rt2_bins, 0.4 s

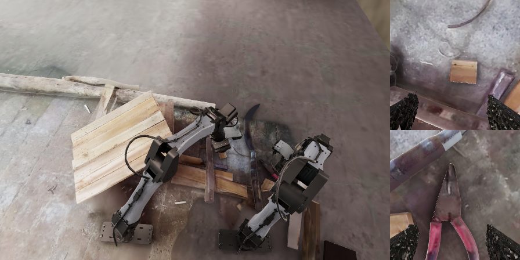R 305 -387 76, 26 31 -91, 78 -62 2, 64. L 379 -131 86, 11 -23 -97, -95 -32 -3, 68. Camera -144 -28 977, 55 2 -83, 6 -100 2

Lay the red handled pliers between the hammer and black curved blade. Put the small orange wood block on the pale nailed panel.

0 129 129 120 127 128 127 80 129 124 115 127 127 126 71
